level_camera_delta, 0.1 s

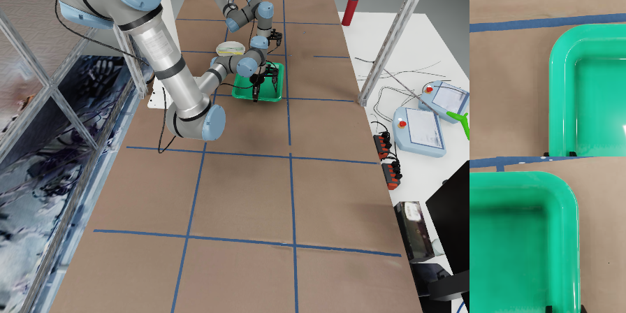R 93 939 1052, 0 100 -1, -16 -1 -99, 26. L 143 935 1355, 1 100 1, -16 1 -99, 22. Camera 982, -1 81 59, 100 2 0

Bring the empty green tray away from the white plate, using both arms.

R491500477500498500474 L486500479500498500479
